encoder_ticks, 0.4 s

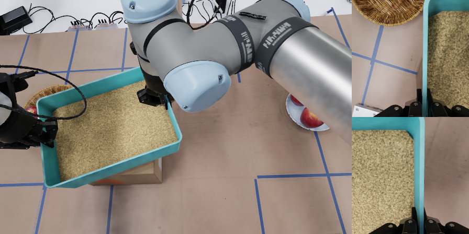R joints 118 -75 85 -100 -91 10, 464 24 274, 0 0 -100, 31 -95 0, 7. L joints -77 -71 -117 -83 89 -5, 369 323 274, -1 0 -100, 31 -95 0, 8. Camera 190 -20 797, 41 4 -91, -3 -100 -6
3389,1193,3009,908,1016,2162,7,1174,1245,721,1104,3064,1993,8

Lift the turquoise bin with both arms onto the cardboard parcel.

3395,1201,3007,900,1014,2168,0,1187,1248,714,1115,3066,2006,0
